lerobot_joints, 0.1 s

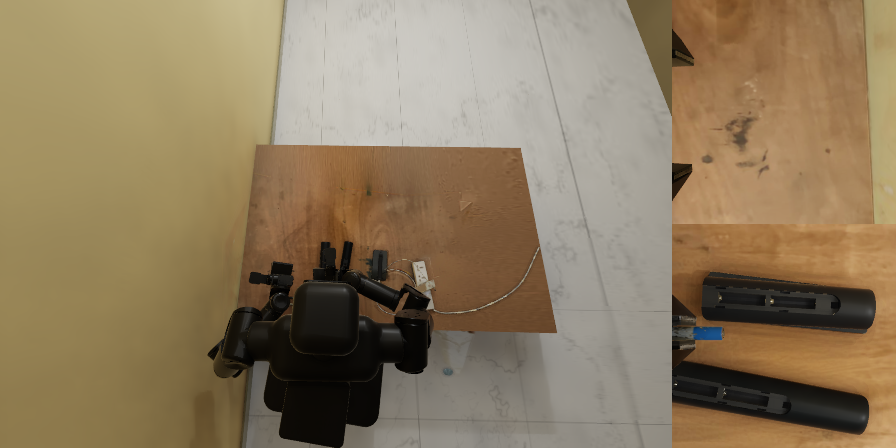R joints -13 -22 67 -98 -95 26 -77, 255 3 94, 20 1 -98, 5 -100 0, 9. L joints 26 26 -29 -113 85 -33 87, 211 259 95, 2 29 -96, 100 -9 0, 69. Camera 66 -30 1509, 30 1 -95, 2 -100 -1
{"right_j1.pos": -13.2, "right_j2.pos": -21.7, "right_j3.pos": 66.8, "right_j4.pos": -98.2, "right_j5.pos": -95.3, "right_j6.pos": 26.1, "right_j7.pos": -76.8, "right_grip.pos": 8, "left_j1.pos": 25.8, "left_j2.pos": 26.4, "left_j3.pos": -29.1, "left_j4.pos": -112.8, "left_j5.pos": 85.4, "left_j6.pos": -32.9, "left_j7.pos": 87.1, "left_grip.pos": 66}

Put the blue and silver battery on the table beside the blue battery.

{"right_j1.pos": -8.7, "right_j2.pos": -27.0, "right_j3.pos": 67.9, "right_j4.pos": -104.7, "right_j5.pos": -91.9, "right_j6.pos": 23.2, "right_j7.pos": -75.8, "right_grip.pos": 0, "left_j1.pos": 25.8, "left_j2.pos": 26.4, "left_j3.pos": -29.1, "left_j4.pos": -112.8, "left_j5.pos": 85.4, "left_j6.pos": -32.9, "left_j7.pos": 87.1, "left_grip.pos": 67}
